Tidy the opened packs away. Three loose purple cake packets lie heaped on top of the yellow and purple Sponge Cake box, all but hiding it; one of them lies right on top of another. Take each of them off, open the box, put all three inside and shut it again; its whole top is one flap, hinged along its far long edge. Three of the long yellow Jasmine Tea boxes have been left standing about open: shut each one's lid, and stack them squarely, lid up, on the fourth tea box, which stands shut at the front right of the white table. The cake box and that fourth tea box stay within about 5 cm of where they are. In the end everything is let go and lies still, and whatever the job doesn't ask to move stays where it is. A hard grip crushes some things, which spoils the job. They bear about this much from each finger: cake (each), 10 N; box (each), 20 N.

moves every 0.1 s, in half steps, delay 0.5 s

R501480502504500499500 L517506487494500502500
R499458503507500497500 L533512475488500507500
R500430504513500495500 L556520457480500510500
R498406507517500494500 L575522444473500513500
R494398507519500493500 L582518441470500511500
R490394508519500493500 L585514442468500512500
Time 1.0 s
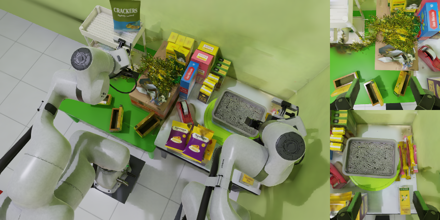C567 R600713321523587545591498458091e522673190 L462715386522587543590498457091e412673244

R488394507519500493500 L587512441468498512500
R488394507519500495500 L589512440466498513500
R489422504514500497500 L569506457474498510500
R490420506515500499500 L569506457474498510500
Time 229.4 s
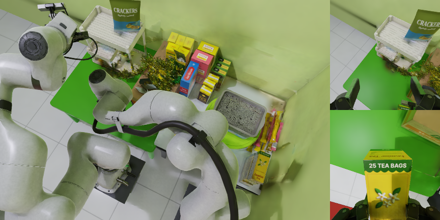C567 R439773361499600499600500494055e529663293 L411677402488571570599500517091e413672244

R576464469
R586462467504504499500
R574466474
R577468473505504496500
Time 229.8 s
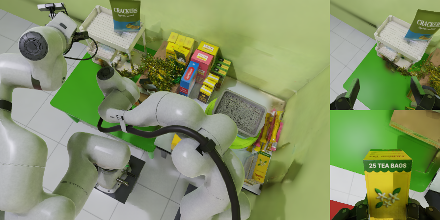C567 R448768360499600498600500492055e532658288 L411677402488571570599500517091e413672244

R580470469
R590470466504502499500
R575474471
R579476472506502498500
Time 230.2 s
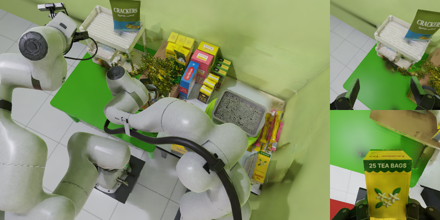C567 R458763357499600497599501490055e536653278 L411677402488571570599500517091e413672244

R583478470506504498500
R590480468
R576482475
R577484473504502499500
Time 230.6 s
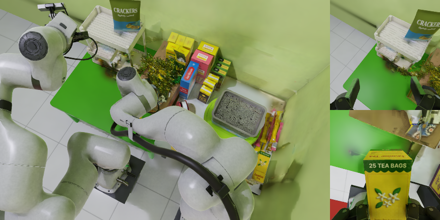C567 R469760354499600497599501487055e537648267 L411677402488571570599500517091e413672244

R580486469504504499500
R588486466
R573488472
R574486470503502497500
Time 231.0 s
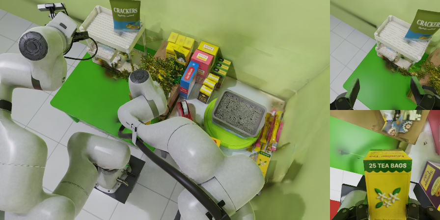C567 R483758350499600498599501484055e537646254 L411677402488571570599500517091e413672244

R578486468
R587486465501504497500
R571486468
R573486466
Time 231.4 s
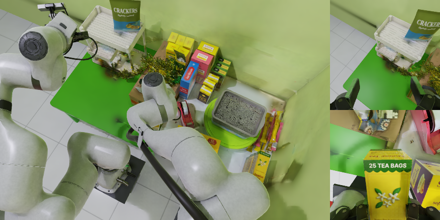C567 R495757346499600499598501482055e537646244 L411677402488571570599500517091e413672244

R576484463499502498500
R585484459
R569486463497502499500
R570484460497502499500
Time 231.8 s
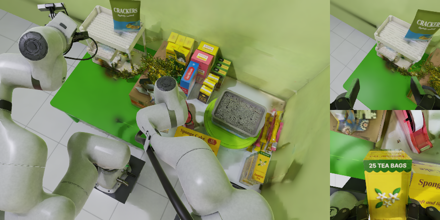C567 R505757344499600500598501479055e537646237 L411677402488571570599500517091e413672244

R573484457495502498500
R583484453495502498500
R569484461
R570484460497502497500
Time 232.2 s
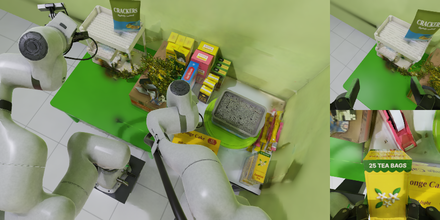C567 R516756340499600501597501477055e537647229 L411677402488571570599500517091e413672244

R576484458497502497500
R588484456497502497500
R575484461496502495500
R579484459496502495500
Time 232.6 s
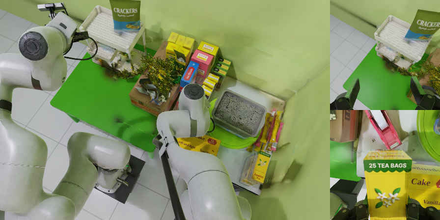C567 R527755336499600501597501474055e537649222 L411677402488571570599500517091e413672244

R580484457495502493500
R591484452495502493500
R574484459496500495500
R575484456496502495500
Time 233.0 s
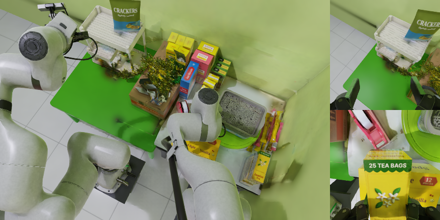C567 R538755332497600501596503471055e537651217 L411677402488571570599500517091e413672244

R578484453496502495500
R590484449494502496500
R575484456494502496500
R577484456494502496500
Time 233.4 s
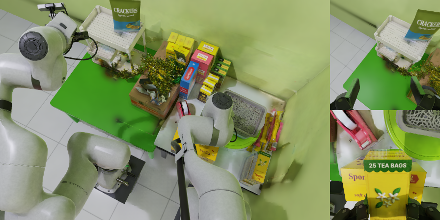C567 R549754327498600501595502468055e536654212 L411677402488571570599500517091e413672244

R580484452494502496500
R589484447494502496500
R575484454494502496500
R574486452494502496500
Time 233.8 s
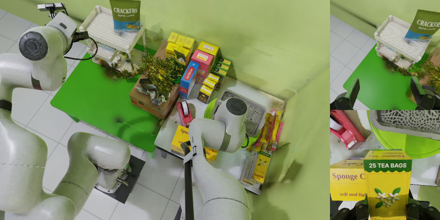C567 R561753322498600502594503465055e534656208 L411677402488571570599500517091e413672244

R577486449494502496500
R587486441494502496500
R567486451494502496500
R568486448494502496500
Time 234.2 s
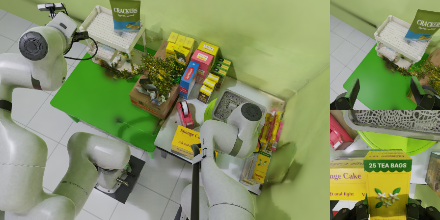C567 R572753317498600502593503463055e531657206 L411677402488571570599500517091e413672244

R571488445492500497500
R565488447492500497500
R572490441493500498500
R576488435493500498500
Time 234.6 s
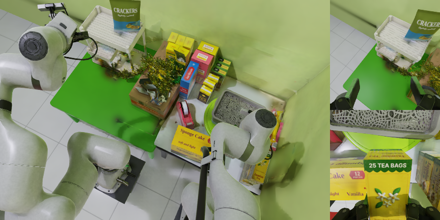C567 R581752312498600502592502461055e529658206 L411677402488571570599500517091e413672244

R567488440493500498500
R571488434493500498500
R575486433492500497500
R566486438492500497500
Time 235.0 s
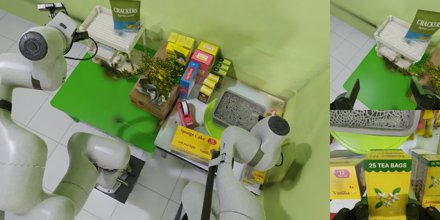C567 R590752306499600503591502459055e528659206 L411677402488571570599500517091e413672244

R569486439492500497500
R567488445493500498500
R559488454493498498500
R550496464493498498500
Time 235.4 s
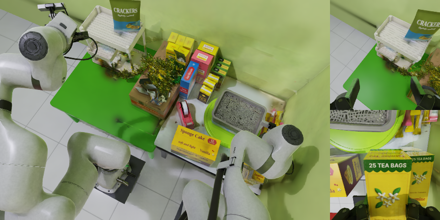C567 R600753298499600503591502458055e526659206 L411677402488571570599500517091e413672244

R541506474490498497500
R535516480490498497500
R531520486492498497500
R528518489492498497500
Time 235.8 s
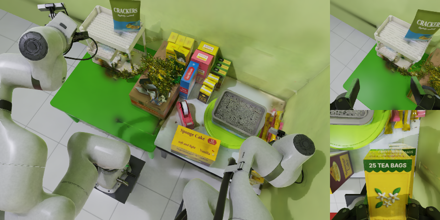C567 R606753292499600503591502458055e525659207 L411677402488571570599500517091e413672244

R525518488494498496500
R524516489494500496500
R524516489494500496500
R524516489494498496500
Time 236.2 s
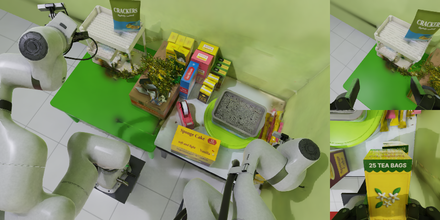C567 R609755289498600502591503458055e525659207 L411677402488571570599500517091e413672244

R524518489494498496500
R524514489494498496500
R522508490494498496500
R521506488494498496500
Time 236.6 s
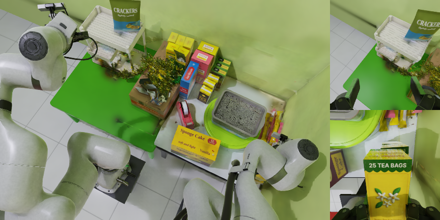C567 R609758289498600502591503458055e527657209 L411677402488571570599500517091e413672244

R521506488494498496500
R521506488494498496500
R521506488494498496500
R517506489494500496500
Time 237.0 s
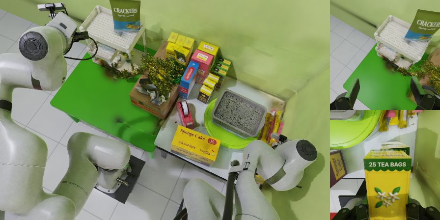C567 R610760289498600502591503458055e527657210 L411677402488571570599500517091e413672244

R514506491
R510506492
R508506493
R505506496
R503506497
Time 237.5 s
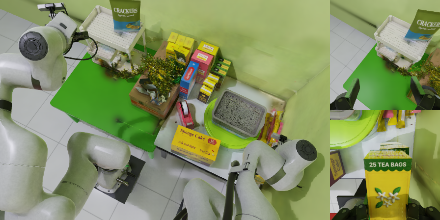C567 R611760289499600501591501458055e527657210 L411677402488571570599500517091e413672244

R503506497
R503506497
R503506497
R503506497
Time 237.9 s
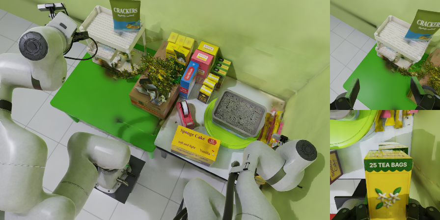C567 R612760288500600501591500458055e527656210 L411677402488571570599500517091e413672244

R503506497
R503506497
R503506497
R503506497
R503506497
R501500497
R499496498
R501492497
R501488497
R503486497
R504484494
R504484494
R505484496
R501482497
R502482499
R500482500
R500482500
R500482500
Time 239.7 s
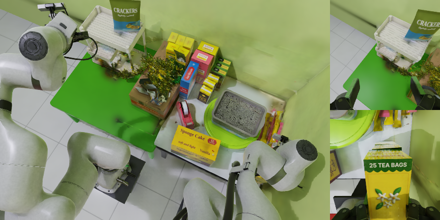C567 R612760287501600500591500458055e528656211 L411677402488571570599500517091e413672244

R497486499
R496490500
R494494502
R494496502
R495498504
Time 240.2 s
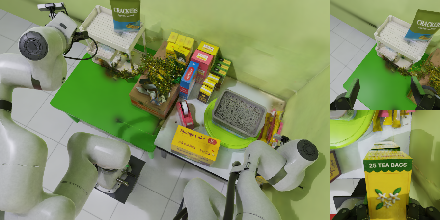C567 R613760287501600500591499458055e528656211 L411677402488571570599500517091e413672244

R495500504
R495500504
R495500504
R497500503
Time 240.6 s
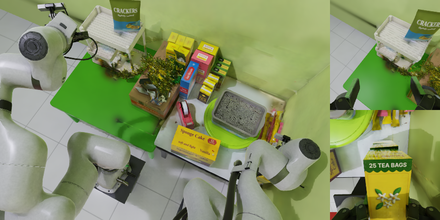C567 R613758287500600499591499458055e528656211 L411677402488571570599500517091e413672244

R497500503
R497500503
R497500503
hold
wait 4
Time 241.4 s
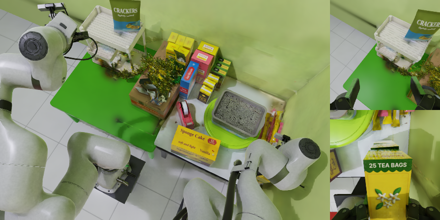C567 R613758287500600499591499458055e527656211 L411677402488571570599500517091e413672244

R499504498
R499508498
R499512498
R500514500
R500516500
R503516501
R505518502
R506518504
R508516503
R510514505
R511512506
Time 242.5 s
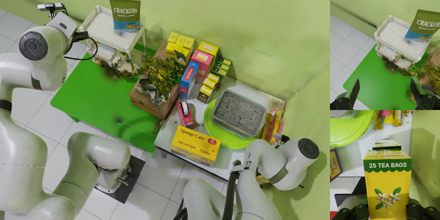C567 R612759287500600499591500458055e527656211 L411677402488571570599500517091e413672244

R511512506
R511512506
R510512505
R507508502
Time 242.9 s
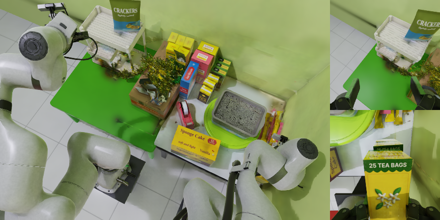C567 R611760287499600498591500458055e528656211 L411677402488571570599500517091e413672244

R504506500
R504506499
R501504497
R501504497
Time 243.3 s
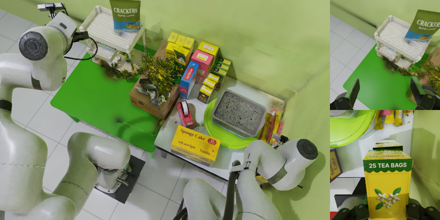C567 R612760288500600499591500458055e528656211 L411677402488571570599500517091e413672244

R501504497
R501504497
R501504497
hold
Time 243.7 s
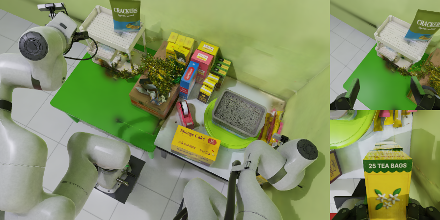C567 R613761288500600500591500458055e528655212 L411677402488571570599500517091e413672244

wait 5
R497502499501500502526
R497502499501500502526
R499500498500500500524
R503490503502500499515
R506484504501500497505
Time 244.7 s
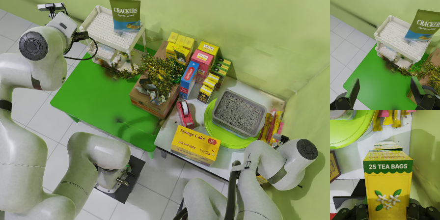C567 R613761288500600499591499458055e529655212 L411677402488571570599500517091e413672244

R504484505
R503484503
R503486503
R501490502
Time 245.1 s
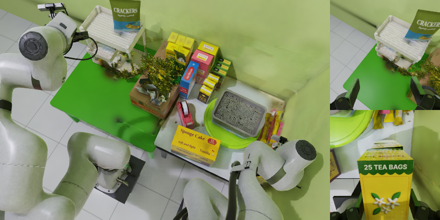C567 R612763287499600499591500458081e529655212 L411677402488571570599500517091e413672244

R497494499
R495498498
R495500498
R494500496
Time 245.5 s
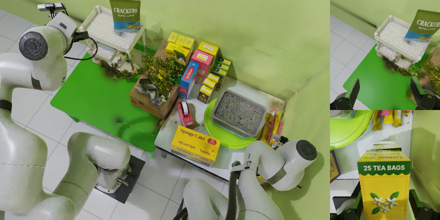C567 R613762288500600500591500458080e529655212 L411677402488571570599500517091e413672244

R494500496
R497480497
R497458499
R500430500
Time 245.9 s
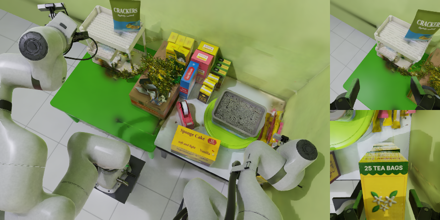C567 R613761288501600500591499458080e529655212 L411677402488571570599500517091e413672244

R499410503
R493400520508500499511
R486398535513500499511
R476398561518500497509
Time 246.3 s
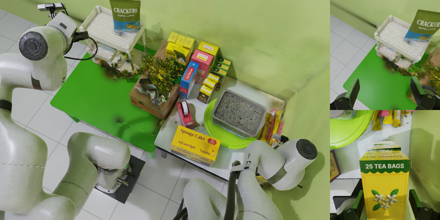C567 R613759287500600498591499458080e528656211 L411677402488571570599500517091e413672244

R470400578521500494500
R469416576519500495500
R474432566518500495500
R483462541513500499500
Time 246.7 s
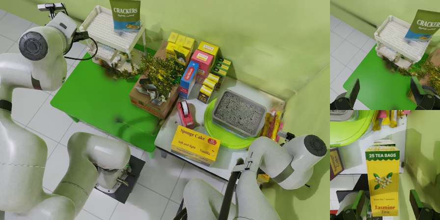C567 R613748287502600499591498458086e525658208 L411677402488571570599500517091e413672244

R490482523507500502500
R495496510
R497500508
R497500508
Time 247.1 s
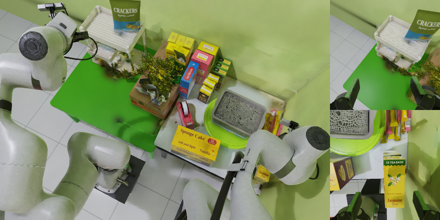C567 R609732298506599509590498457091e523661204 L411677402488571570599500517091e413672244

R497500508
R497500508
R500500506
R501500504
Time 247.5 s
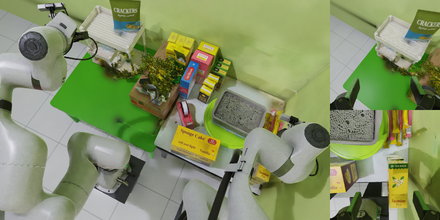C567 R609730300507599511590498457091e523662203 L411677402488571570599500517091e413672244

hold
hold
hold
hold
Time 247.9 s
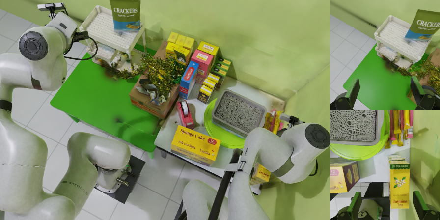C567 R608730301506599512590499457091e523662203 L411677402488571570599500517091e413672244

hold
hold
hold
hold
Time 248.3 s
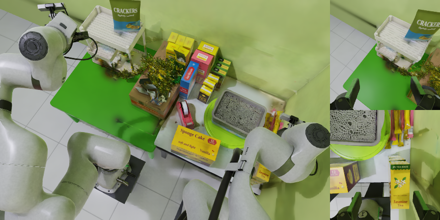C567 R608730301506599512590500457091e524662203 L411677402488571570599500517091e413672244

hold
hold
hold
hold
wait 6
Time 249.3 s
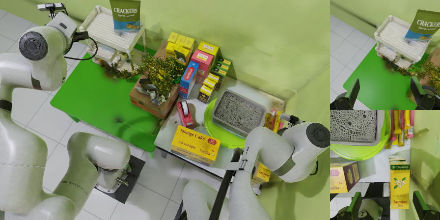C567 R608730301506599512590500457091e524661204 L411677402488571570599500517091e413672244

done
